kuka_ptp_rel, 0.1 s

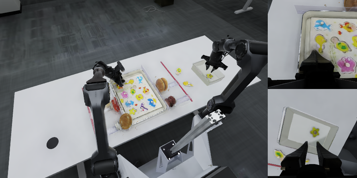R joints -33 102 -57 -16 44 48, 251 -516 82, 0 -17 -99, -95 -31 6, 27. L joints -15 140 -108 -42 58 91, 459 38 21, 1 -55 -83, -100 -3 1, 0. Camera -97 217 748, 52 -24 -82, -43 -90 0

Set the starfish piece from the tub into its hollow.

R: PTP_REL {A1 -0.54, A2 1.24, A3 -0.18, A4 -0.94, A5 -1.23, A6 2.08}
R: GRIP(27.9)
